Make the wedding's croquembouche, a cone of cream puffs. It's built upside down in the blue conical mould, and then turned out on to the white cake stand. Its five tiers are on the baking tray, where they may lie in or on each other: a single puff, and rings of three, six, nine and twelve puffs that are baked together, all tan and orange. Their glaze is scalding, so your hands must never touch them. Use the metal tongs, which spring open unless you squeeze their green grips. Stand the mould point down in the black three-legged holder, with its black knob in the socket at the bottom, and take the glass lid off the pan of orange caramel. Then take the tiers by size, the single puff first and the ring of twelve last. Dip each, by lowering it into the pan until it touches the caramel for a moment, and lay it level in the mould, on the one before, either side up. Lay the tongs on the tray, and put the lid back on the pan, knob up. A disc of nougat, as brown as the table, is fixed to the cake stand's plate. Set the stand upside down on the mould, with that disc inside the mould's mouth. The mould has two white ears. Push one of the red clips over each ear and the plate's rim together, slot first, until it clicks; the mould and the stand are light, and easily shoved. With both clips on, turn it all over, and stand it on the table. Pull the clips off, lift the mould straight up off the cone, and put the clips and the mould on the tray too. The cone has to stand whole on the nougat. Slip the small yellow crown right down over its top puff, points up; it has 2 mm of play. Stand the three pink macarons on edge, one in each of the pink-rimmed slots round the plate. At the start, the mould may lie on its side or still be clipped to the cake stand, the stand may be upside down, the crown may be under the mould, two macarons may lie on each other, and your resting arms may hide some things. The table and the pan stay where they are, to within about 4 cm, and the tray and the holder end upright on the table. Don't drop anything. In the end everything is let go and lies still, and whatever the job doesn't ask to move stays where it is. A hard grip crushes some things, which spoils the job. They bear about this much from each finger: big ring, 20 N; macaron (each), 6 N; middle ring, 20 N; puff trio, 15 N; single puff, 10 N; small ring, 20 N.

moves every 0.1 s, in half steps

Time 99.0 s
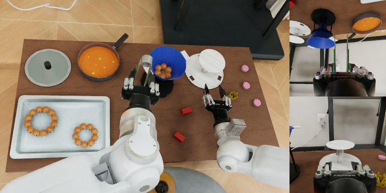C564 R607694361502524597600499498054e669620257 L527641337512545589401500514041e436616231

L457532453
L457534455498502500500
L463540457
L461548457498502500500
L461554455
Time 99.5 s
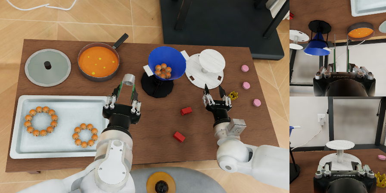C564 R607694361502524597600499498054e669620257 L517650326515544588401501516041e427605219

L459554459498502502500
L461556459
L459558459498502502500
L459558457
L457556457498502502500
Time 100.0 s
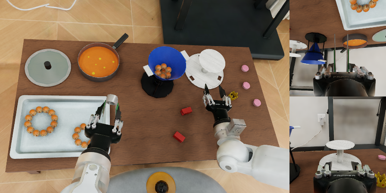C564 R607694361502524597600499498054e669620257 L507662317516544588402500518041e422595211

L463554459
L474538474
L480530478
L481524481
L480528478498502502500
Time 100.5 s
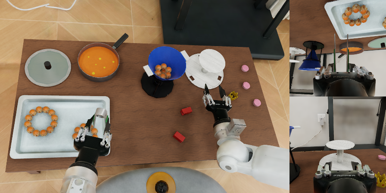C564 R607694361502524597600499498054e669620257 L501670311517545588402500519041e420591208

L483524483
L485518485
L489516487
L491514489
L491514489
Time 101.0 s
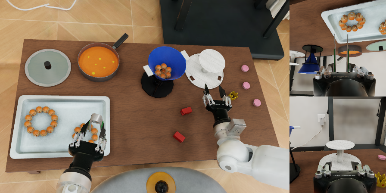C564 R607694361502524597600499498054e669620257 L499673308517545588402500519041e420589208

L491512489
L491512489
L494508494
L498506496
hold
